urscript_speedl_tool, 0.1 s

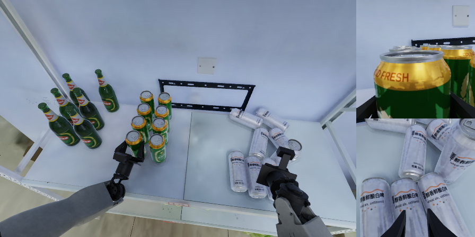R 334 615 254, 25 67 70, 94 0 -34, 24. L -180 654 388, 29 -26 92, 96 4 -29, 67. Base. Head 8 52. Camera 767, 0 79 62, 100 0 0

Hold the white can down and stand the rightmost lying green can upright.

speedl(in_tool([0.000, 0.000, 0.000, 0.00, 0.00, 0.00]), a=5) # right
rq_move(185) # right
speedl(in_tool([-0.007, 0.014, -0.038, -0.06, -0.07, 0.02]), a=5) # left
rq_move(180) # left
set_base([0.000, 0.000, 0.00])
set_head([0.00, 0.00])
